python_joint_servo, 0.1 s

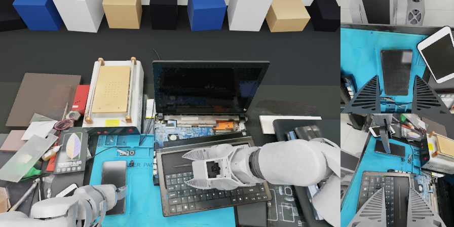R joints 25 -64 -126 -100 37 -6 47, 555 -158 131, 18 49 -85, 96 12 27, 60. L joints -17 37 124 -116 25 2 -61, 510 84 40, 34 2 -94, -8 100 -1, 90. Camera 393 -108 752, 48 1 -88, 1 -100 0
right.servo_j([0.442, -1.111, -2.196, -1.752, 0.642, -0.112, 0.825])
right.gripper.move(0.060)
left.servo_j([-0.297, 0.646, 2.156, -2.026, 0.429, 0.040, -1.062])
left.gripper.move(0.090)

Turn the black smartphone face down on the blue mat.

right.gripper.move(0.062)
left.servo_j([-0.289, 0.640, 2.161, -2.013, 0.438, 0.042, -1.051])
left.gripper.move(0.091)
